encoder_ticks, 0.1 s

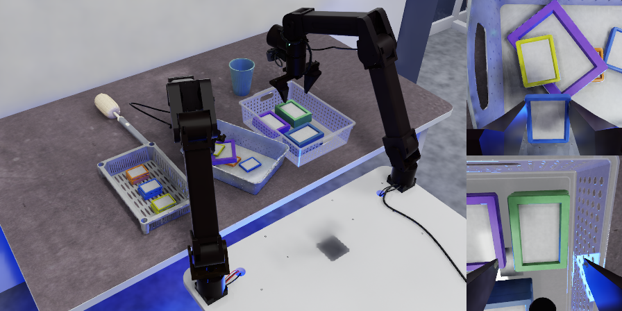R joints 10 117 102 -74 4 11, 388 -252 97, -1 -7 -100, -3 -100 7, 80. L joints -24 117 88 -51 19 41, 364 84 58, 2 -38 -93, -92 -37 13, 38. Camera -592 658 955, 63 -44 -64, -57 -82 0
2160,3375,3203,1201,2096,2178,80,1777,3378,3049,1468,2270,2518,38

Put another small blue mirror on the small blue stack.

2162,3373,3217,1178,2099,2180,80,1794,3346,3116,1350,2243,2560,28
